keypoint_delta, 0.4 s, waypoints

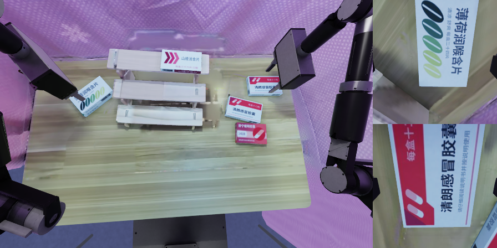R 341 534 292, 0 100 -1, 2 -1 -100, 81. L -320 456 209, -1 100 -1, -69 0 73, 81. Camera 595, 4 98 22, 100 -5 0

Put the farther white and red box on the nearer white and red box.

R500540498500500507502501498 L500500500497500503503500497
